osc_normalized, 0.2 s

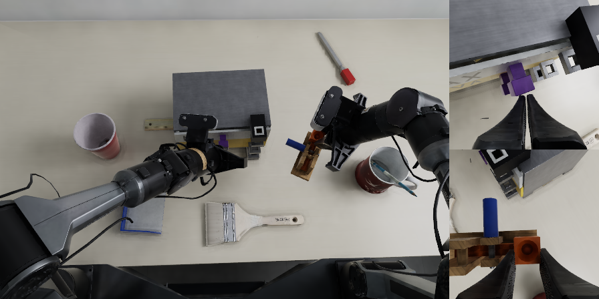R 278 -231 179, 20 34 -92, 89 -46 3, 26. L 273 -20 113, 43 -43 -80, -26 -90 35, 2. Camera -3 -2 848, 36 -3 -93, -3 -100 2

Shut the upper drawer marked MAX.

[0.058, 0.109, 0.126, 0.001, 0.001, -0.060, 0.76, 0.002, -0.003, -0.003, 0.000, 0.000, 0.000, 0.97]
